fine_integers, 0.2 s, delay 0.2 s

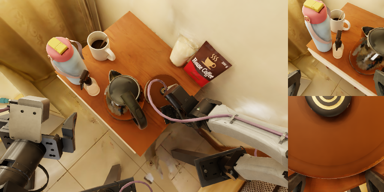R 256 -89 15, 24 1 -97, 15 -99 3, 71. L 274 275 296, 72 -30 -62, -37 -93 2, 89. Camera 183 127 710, 21 -16 -97, -23 -97 11
25589,-8915,1506,31020,2319,3810,7139,27434,27451,29630,26299,-4983,12650,8890

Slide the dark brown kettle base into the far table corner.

31807,-7810,1900,31188,3567,4435,7076,27463,27469,29578,26299,-4971,12624,8960
